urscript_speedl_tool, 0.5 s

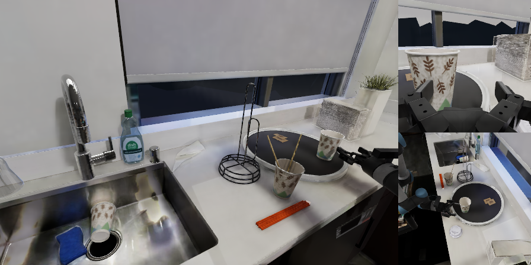R 630 366 690, -3 0 100, 100 0 3, 85. Camera 457, 1 41 91, 100 -3 0

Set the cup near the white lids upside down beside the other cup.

speedl(in_tool([-0.001, -0.105, -0.020, 0.00, 0.00, 0.00]), a=5)
rq_move(0)
